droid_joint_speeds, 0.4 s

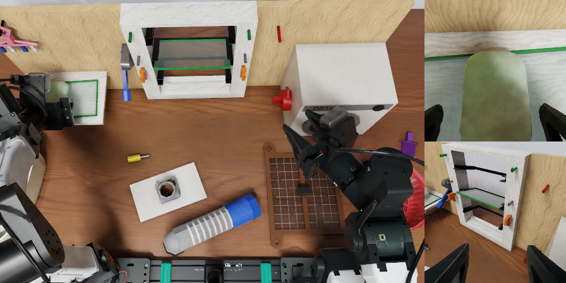R joints 3 36 34 -12 -30 -7, 263 -154 302, 82 54 -20, 55 -84 0, 48. L joints 29 92 52 -7 20 20, 391 392 122, 72 0 -69, 0 -100 1, 83. Camera 13 8 914, 33 0 -94, 0 -100 0

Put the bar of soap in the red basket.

[0.00, 0.00, 0.00, 0.00, 0.00, 0.00, 0.48, -0.01, -0.01, 0.00, 0.01, -0.03, -0.02, 0.51]
